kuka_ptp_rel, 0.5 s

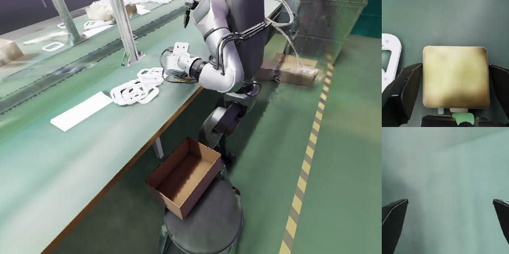R joints -53 -83 35 -28 40 37 61, 227 -121 100, 2 53 -85, 100 -5 -1, 81. L joints 30 32 10 -50 3 24 -64, 119 104 18, 31 -71 -64, -92 -39 -1, 68. Camera -294 632 424, 41 -54 -73, -82 -57 -4

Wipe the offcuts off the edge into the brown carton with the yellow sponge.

R: GRIP(81.7)
L: PTP_REL {A1 -0.45, A2 0.03, A3 -0.01, A4 -0.02, A5 -0.02, A6 0.51, A7 -0.08}
L: GRIP(12.6)
